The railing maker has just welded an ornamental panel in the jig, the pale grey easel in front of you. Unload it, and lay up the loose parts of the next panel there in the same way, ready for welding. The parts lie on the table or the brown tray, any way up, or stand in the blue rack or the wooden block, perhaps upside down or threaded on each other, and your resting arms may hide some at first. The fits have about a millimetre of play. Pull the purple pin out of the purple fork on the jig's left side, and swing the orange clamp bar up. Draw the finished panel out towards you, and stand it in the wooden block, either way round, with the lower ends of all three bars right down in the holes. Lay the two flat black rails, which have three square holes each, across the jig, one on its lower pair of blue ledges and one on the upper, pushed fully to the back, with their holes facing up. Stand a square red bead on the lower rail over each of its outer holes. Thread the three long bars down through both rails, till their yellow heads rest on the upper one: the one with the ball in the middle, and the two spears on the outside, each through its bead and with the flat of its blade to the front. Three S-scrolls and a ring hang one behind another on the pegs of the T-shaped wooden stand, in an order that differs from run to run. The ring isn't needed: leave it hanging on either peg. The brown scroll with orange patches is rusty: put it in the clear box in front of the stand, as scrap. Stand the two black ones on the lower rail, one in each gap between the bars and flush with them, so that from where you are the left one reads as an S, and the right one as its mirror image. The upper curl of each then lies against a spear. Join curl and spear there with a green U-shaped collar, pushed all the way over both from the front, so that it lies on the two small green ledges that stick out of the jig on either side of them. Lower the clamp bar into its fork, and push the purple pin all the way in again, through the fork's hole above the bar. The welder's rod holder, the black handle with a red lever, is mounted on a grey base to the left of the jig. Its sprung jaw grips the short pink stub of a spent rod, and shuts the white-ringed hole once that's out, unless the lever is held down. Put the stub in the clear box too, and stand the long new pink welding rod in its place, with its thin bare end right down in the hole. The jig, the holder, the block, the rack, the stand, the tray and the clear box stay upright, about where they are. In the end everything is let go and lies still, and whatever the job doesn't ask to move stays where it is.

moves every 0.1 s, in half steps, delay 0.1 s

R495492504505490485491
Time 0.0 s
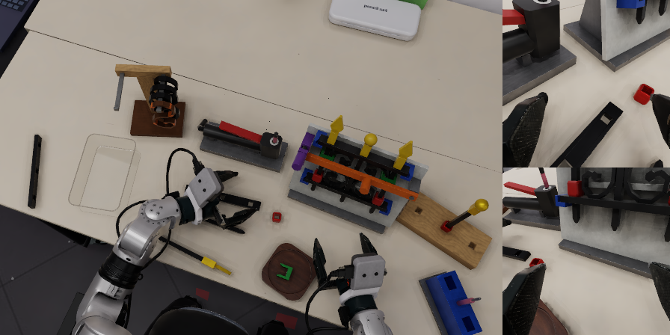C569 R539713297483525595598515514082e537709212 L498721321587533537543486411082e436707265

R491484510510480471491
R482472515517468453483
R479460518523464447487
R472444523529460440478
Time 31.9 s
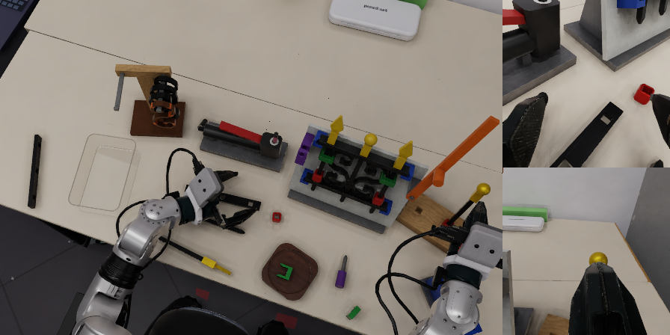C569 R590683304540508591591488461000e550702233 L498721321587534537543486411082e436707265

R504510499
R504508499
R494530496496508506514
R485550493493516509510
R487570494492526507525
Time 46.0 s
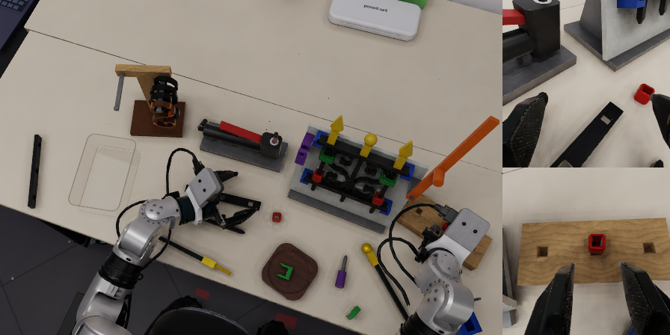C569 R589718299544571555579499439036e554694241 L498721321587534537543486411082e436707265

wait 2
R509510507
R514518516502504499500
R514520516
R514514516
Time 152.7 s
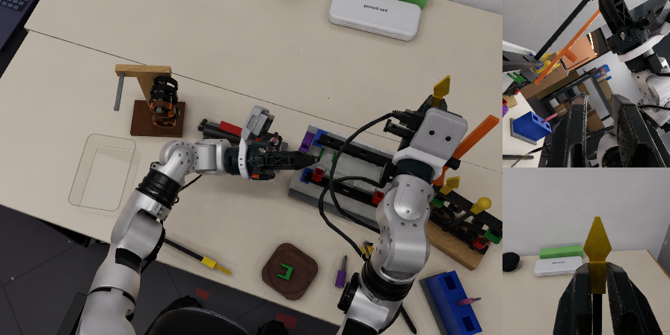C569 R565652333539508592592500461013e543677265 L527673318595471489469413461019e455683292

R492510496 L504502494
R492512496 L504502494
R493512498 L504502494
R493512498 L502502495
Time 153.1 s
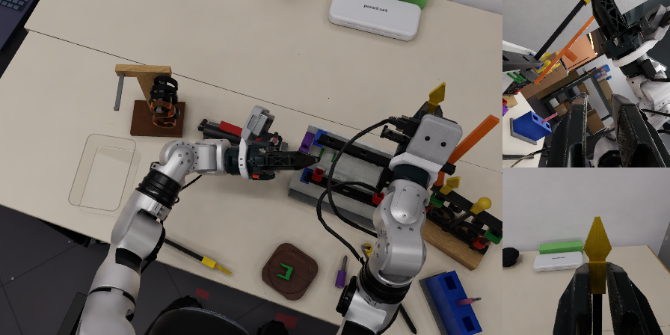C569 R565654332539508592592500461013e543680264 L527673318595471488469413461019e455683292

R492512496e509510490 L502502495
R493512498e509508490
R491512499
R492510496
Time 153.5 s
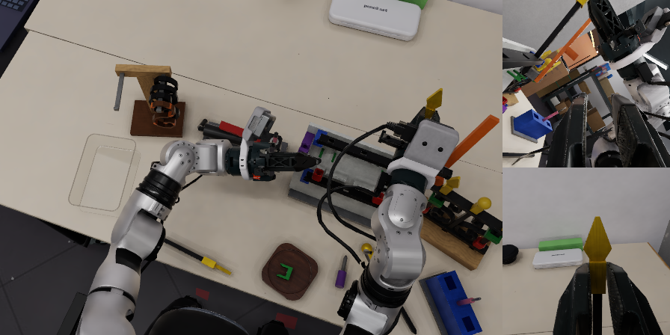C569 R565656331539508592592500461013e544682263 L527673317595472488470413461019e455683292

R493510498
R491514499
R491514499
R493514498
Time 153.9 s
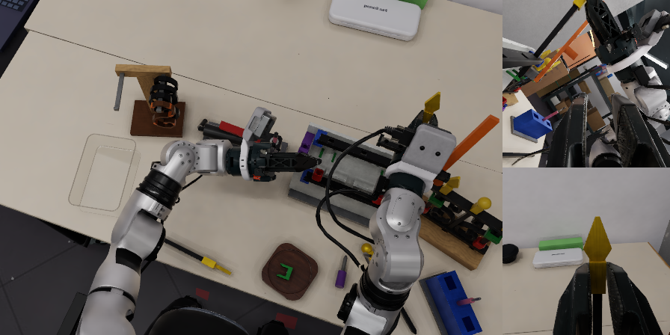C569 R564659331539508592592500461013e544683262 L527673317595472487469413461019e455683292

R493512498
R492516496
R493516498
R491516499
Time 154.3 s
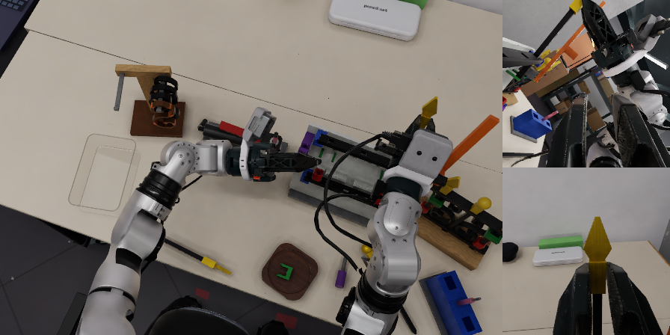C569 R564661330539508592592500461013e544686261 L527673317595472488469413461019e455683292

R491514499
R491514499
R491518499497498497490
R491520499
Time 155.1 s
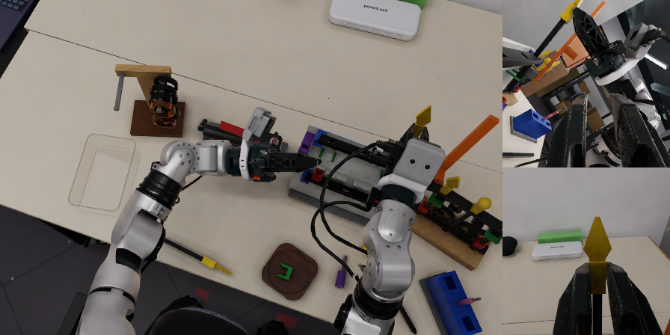C569 R563665329539508592592500461013e543689259 L527673317595472488469413461019e455684292

R493510498
R490514497
R493512498
R492516496
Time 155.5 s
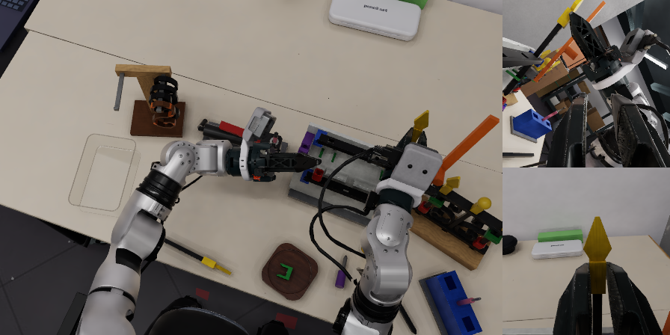C569 R563667328539508592592500461013e543691258 L527673317595472488469413461019e455684292

R492516496
R492516496
R493514498
R495516498
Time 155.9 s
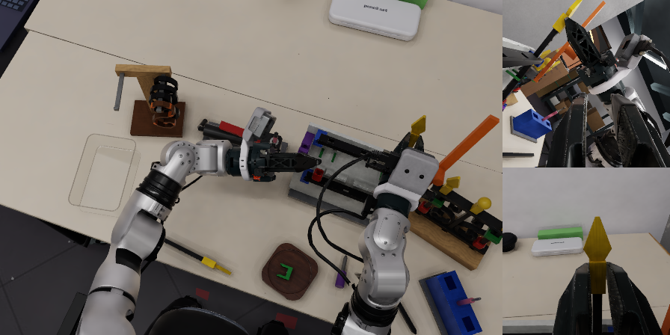C569 R563669327539508592592500461013e543693256 L527673317595472488469413461019e455684292

R495516498
R492520496
R494524496
R494522496
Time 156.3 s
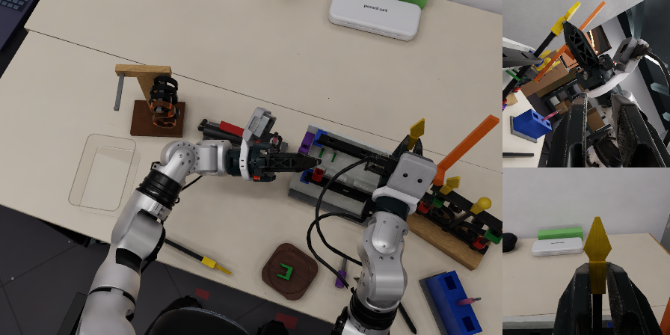C569 R562671326539507592592500461013e542695255 L527673317595472488469413461019e455684292

R495518498
R494520496
R495518498
R494520496
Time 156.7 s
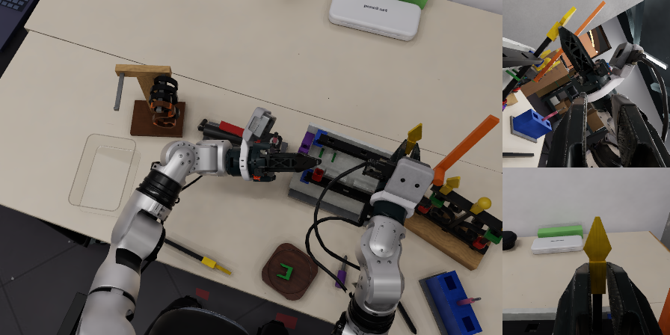C569 R562673325539507592592500461013e542697253 L527673317595472488469413461019e455684292

R494522496
R492522496
R492518496
R492522496499500498490
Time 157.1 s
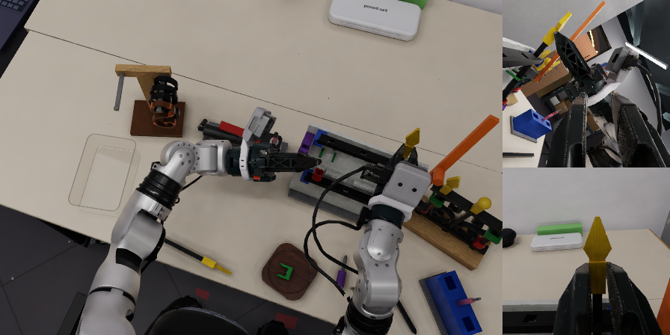C569 R562675325539507592592500461013e542699251 L527673317595472488469413461019e455684292

R492520496
R492520496
R492524496499498496490
R492522496e504510482
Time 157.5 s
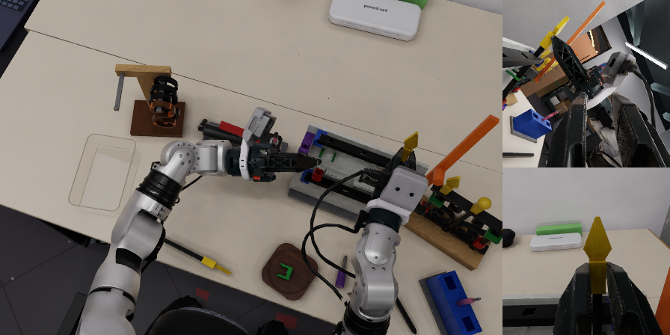C569 R562677324540505592592501460013e541700249 L527673317595472488469413461019e455684292

R492522496
R492526496
R492526496
R493520498
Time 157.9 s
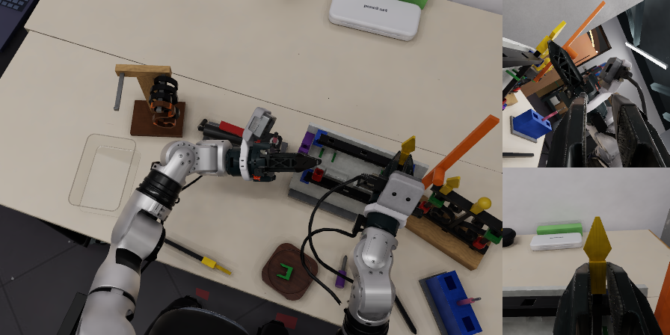C569 R561679323539504592592500461013e541702247 L527673317595472488469413461019e455684292

R496516500
R496514500
R496514500
R496514500
R496514500
R496514500
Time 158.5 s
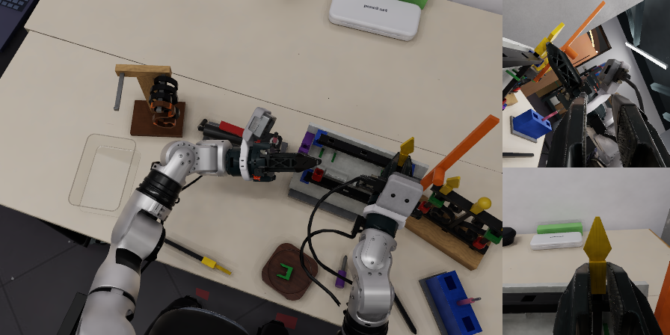C569 R561679323539504592592500461013e541702247 L527673317595472488469413461019e455684292

R496512501
R498510501
R498510501
R498510501
R498508501
R498508501
R498510501
R498508501
R498508501
R498510501
R498508501
R498508501
R498510501
R498508501
R498508501
R498508501
R498508501
R498508501
R498508501498498501522 L486530490520504508500
R498508501498498501522 L471558479537508514500
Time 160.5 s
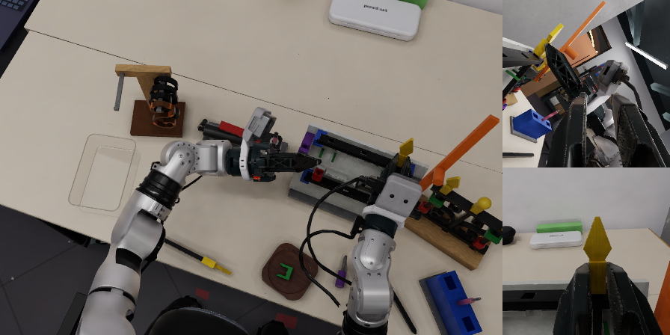C569 R561681323539505592592499461017e541702246 L527674317595472486469414460019e453684292

R493504486498500501516 L453592466558512523500
R488496473 L442602458568514524500
R484492461 L425606453576518525505
R485488459 L414604451579522524505
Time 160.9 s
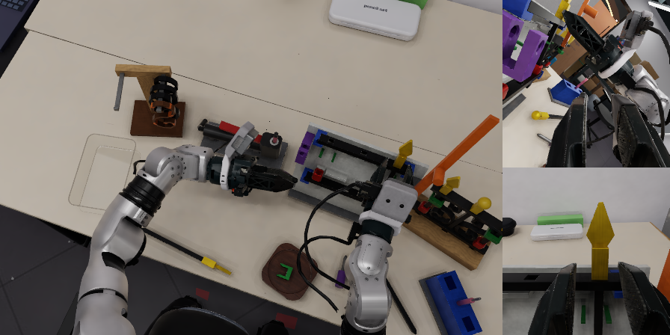C569 R559683319539507592592499461033e541704245 L515692311596493474477430433021e443686289

R488486474 L402600449579526528506
R494488489 L399596446578528531500
R499492496 L394590445577530535505
R499492498 L390586445576532538500
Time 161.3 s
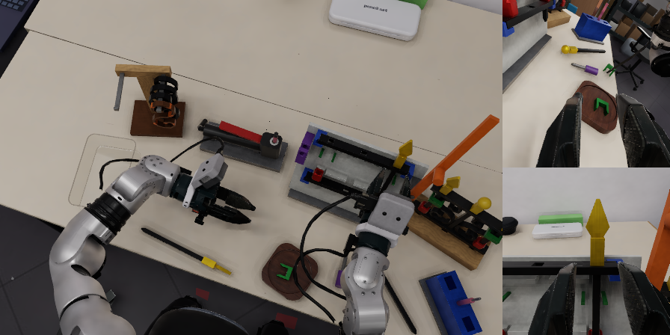C569 R558682316539507592592498461033e540705243 L496710302589526464476461411028e428685283

R499492498 L385574453572536539500
R500494500 L382564465567538537500
R500492500 L394550479557534528500
R500492500 L402542487547530523500
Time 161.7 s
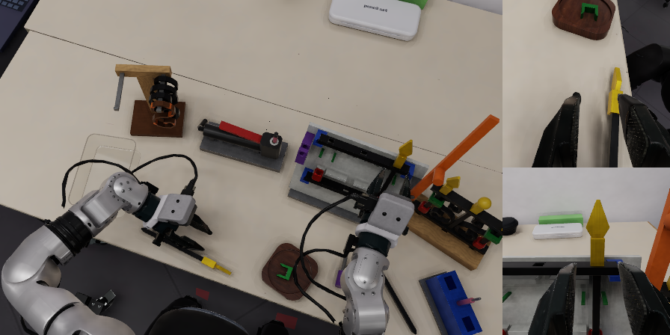C569 R558682316539507592592498461033e540705243 L475722295572559464462489408030e417680276

R499494498 L440520499530520512500
R499492498 L472508504515510507500
R500492500 L490502508507502502500
R500494500 L490504508
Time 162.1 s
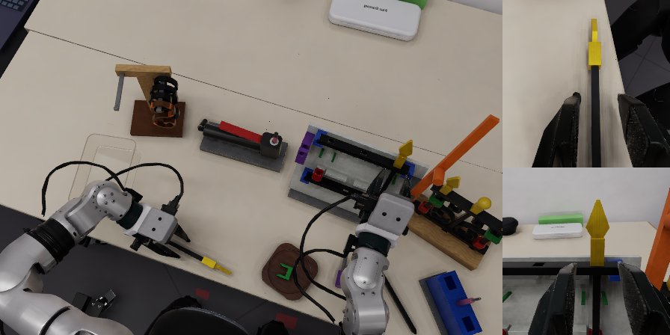C569 R558682316539507592592498461033e540705243 L469724294566566465454499411030e414677273

R500492500 L490504508
R500492500 L490504508
R500492500 L489504506
R500492500 L489504506
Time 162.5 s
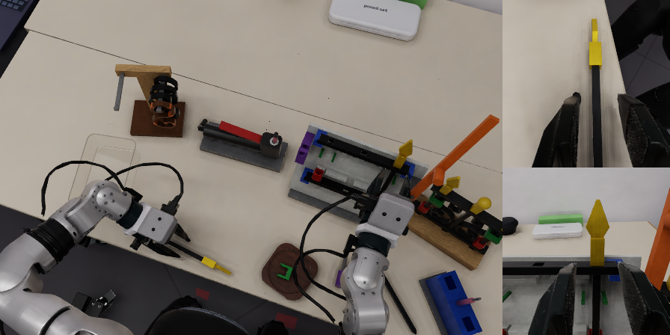C569 R558682316539507592592498461033e540705243 L469724294566566465453500412030e414677273

R500492500 L489504506
R500492500 L489504506
R500492500 L489504506
R500492500 L489504506
R500492500 L491504505
R500494500 L495504504
R500496500
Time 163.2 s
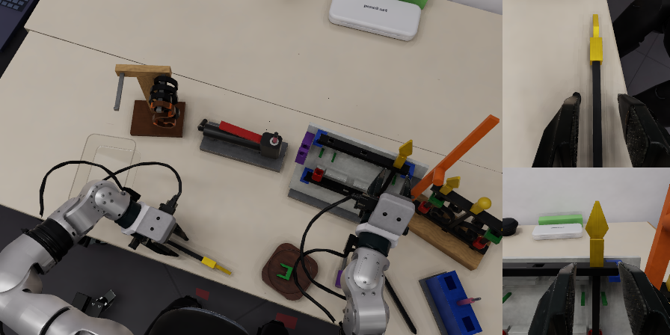C569 R558681316539507592592499461033e540705243 L468725294566567466454500411030e413677273

hold
hold
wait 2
L512510493
L524518489
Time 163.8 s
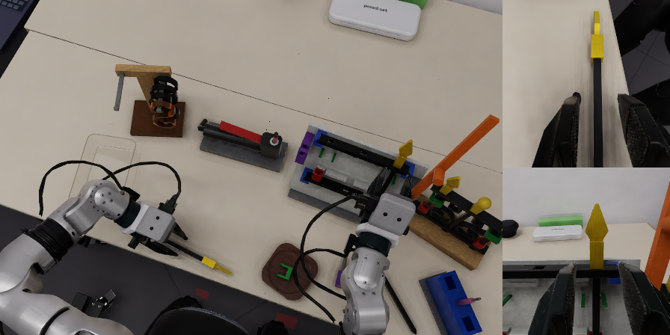C569 R558681316539506592592499461033e540705243 L468725295566568466454500411030e414677273

L523520487
L519518489
L518516491
L518514491
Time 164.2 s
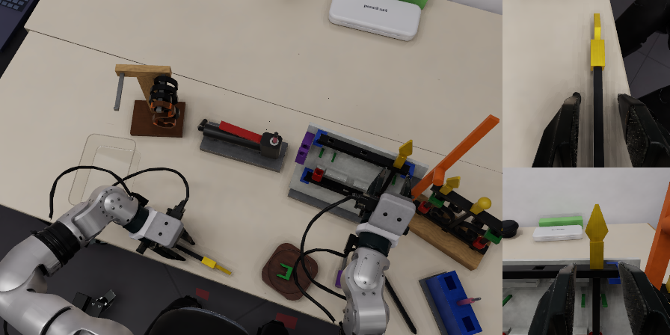C569 R558681316539506592592499461033e540705243 L471729292566567466455499411030e414680273

L514512493
L509508495
L511508496500502500500
L513508495
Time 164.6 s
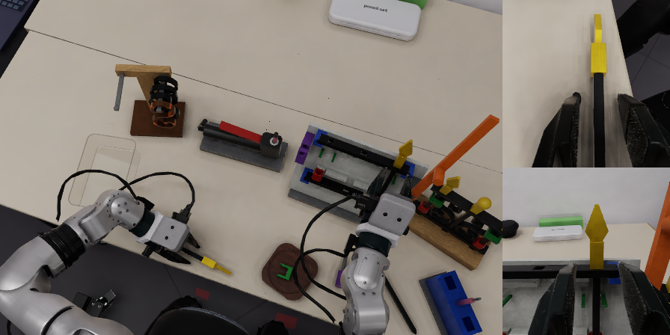C569 R558681316539506592592499461033e540705243 L473730292565568466454499411030e415681273

L512510493
L505506496
L505502496
L503500497500502500470
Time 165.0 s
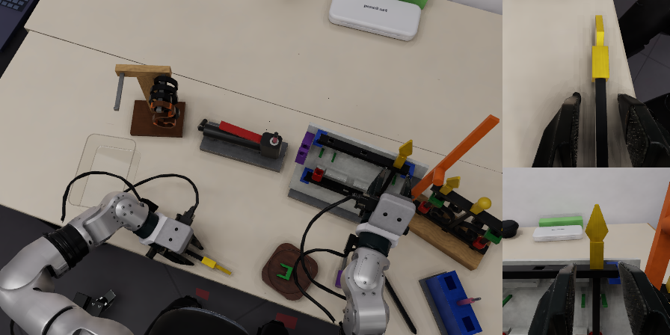C569 R558681316539506592592499461033e540705243 L474732291565568466454499411030e416682274

L501502497500502500470
L501500497500502500485
L502500499500500500494
L502500499500500500494
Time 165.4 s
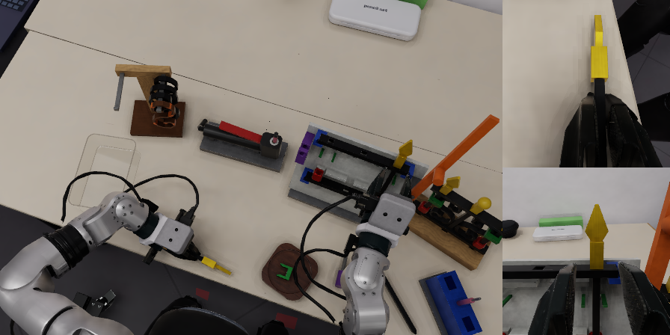C569 R558681316539506592592499461033e540705243 L474732291565568466454499411008e416682274

L502500499500500500494
L502480499
L500460500
L519442512504496488494
L538436527508492476494
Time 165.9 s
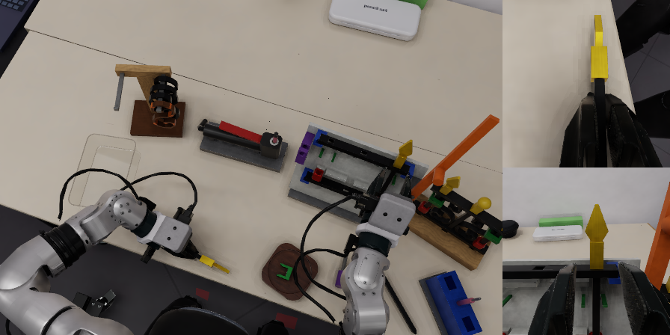C569 R558681316539506592592499461033e540705243 L474727292566568467455501411008e415680274

L556430543511484462494
L568424556517478453494
L578408561516472439494
L579396564513468431494
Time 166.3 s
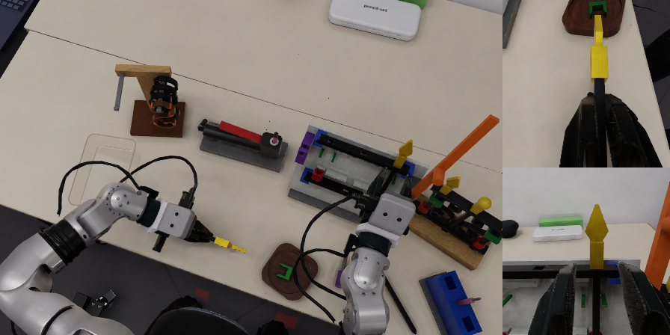C569 R558681316539506592592499461033e540705243 L485715300584551481468518407008e416682274

R474486510510496492500 L572386550506464423494
R447472518520490484500 L560388535497464422494
R418460526528484477500 L535386519489466419494
R402456530531480474500 L517384511487468418494
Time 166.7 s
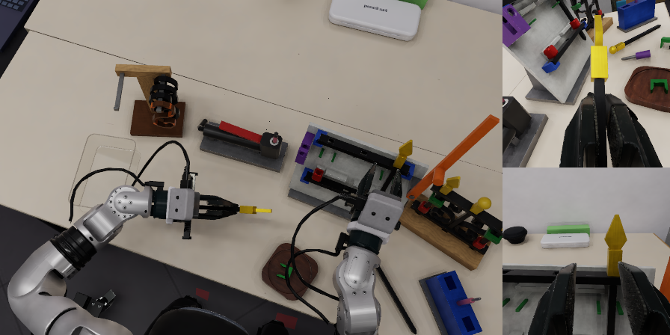C569 R550677319533494594594496466033e539705242 L496698308600509503500524403008e418689271

R383472524530468472500 L500380528490464422494
R370486516529458468500 L493378545494460427494
R380490498526442484495 L492394548495460440494
R397488481524430502495 L492414541493464447494
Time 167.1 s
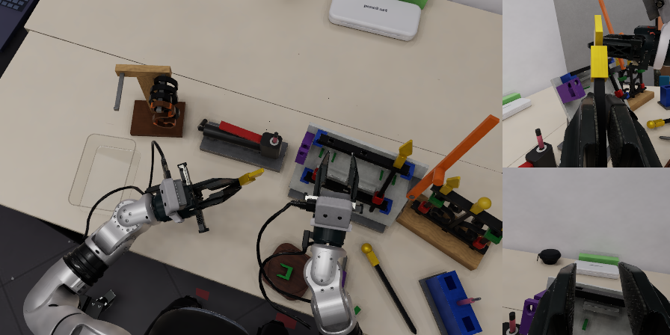C569 R529674322507475597598485489032e539706240 L496680315590468528533511406008e422697267

R417476467516428526500 L497446520497480469494e526526497
R428466461509428541500 L501470504501494485494
R422464456497440550500 L502486495
R408468453488450554500 L505492492
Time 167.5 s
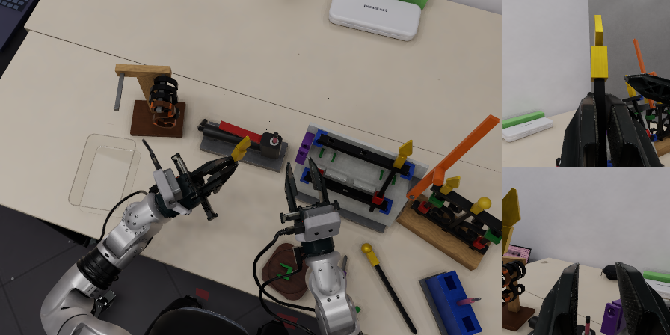C569 R515670316474467591596504529029e538708237 L495674319582457538543503410008e425700267

R406482458479466546500 L505492492
R413498466473478536500 L505494492
R446506480482490520500 L505494492
R473506491489496506500 L505494492
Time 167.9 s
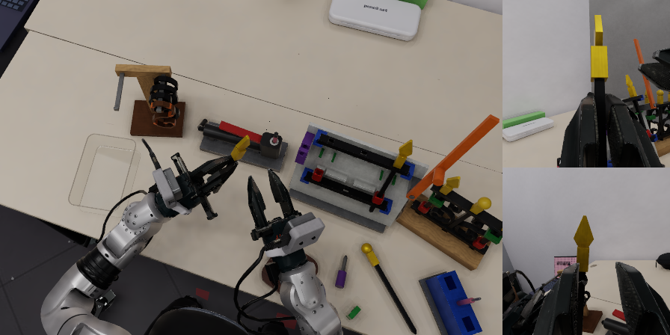C569 R500667310467470589586530542029e533710238 L495674319582457538543503410008e425700267

R493504498 L505494492
R496502500 L505494492
L505494492
L504494492
